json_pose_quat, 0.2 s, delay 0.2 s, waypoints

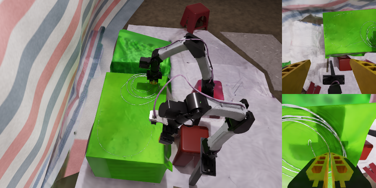R 367 -229 15, 2 1 -100, -100 -7 -2, 3. L 272 275 302, 45 -2 -89, 2 -100 3, 94. Camera 283 762 1192, 10 -60 -80, -99 -17 0
{"right": {"position": [0.367, -0.229, 0.015], "rotation": [0.008, -0.731, 0.683, -0.004], "gripper": 0.003}, "left": {"position": [0.272, 0.275, 0.302], "rotation": [0.011, 0.973, 0.015, 0.232], "gripper": 0.094}}

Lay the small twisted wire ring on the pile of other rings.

{"right": {"position": [0.362, -0.226, 0.003], "rotation": [0.001, -0.727, 0.687, 0.008], "gripper": 0.000}}
